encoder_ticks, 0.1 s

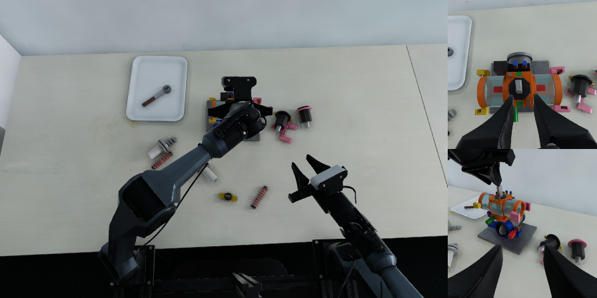R joints 17 46 -6 -33 -26 31, 232 -182 207, 87 42 -25, 43 -90 -1, 41. L joints -52 115 -108 32 64 -58, 400 -20 221, 62 -1 -78, -1 -100 0, 25. Camera -5 42 993, 34 -2 -94, -3 -100 1
2238,2577,1979,1671,1754,2406,41,1456,3362,823,2412,2772,1388,25

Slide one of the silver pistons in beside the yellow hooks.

2238,2577,1979,1671,1754,2406,42,1460,3357,824,2410,2781,1387,25
